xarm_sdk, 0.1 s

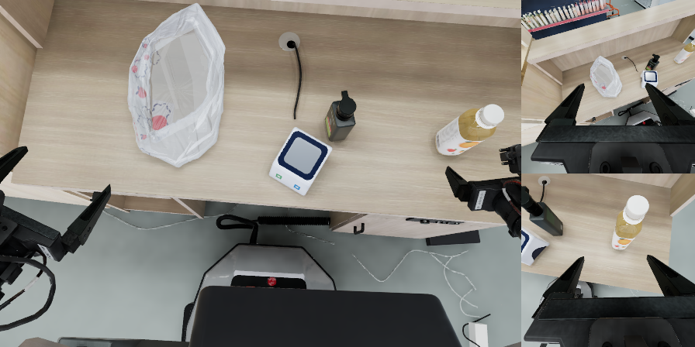R 332 -366 176, 74 6 -67, 13 -99 6, 106. L 254 269 392, 86 -34 -38, -39 -92 -7, 106. Camera 156 26 837, 23 1 -97, 2 -100 0
right.set_servo_cartesian([332.4, -366.3, 175.7, 174.9, -47.9, 11.2])
right.set_gripper_position(850)
left.set_servo_cartesian([254.4, 269.4, 392.1, -169.7, -67.5, -32.5])
left.set_gripper_position(850)

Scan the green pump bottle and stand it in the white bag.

right.set_servo_cartesian([343.4, -391.9, 165.7, 178.9, -52.0, 1.5])
right.set_gripper_position(799)
left.set_servo_cartesian([291.6, 213.7, 352.3, -171.8, -64.0, -41.1])
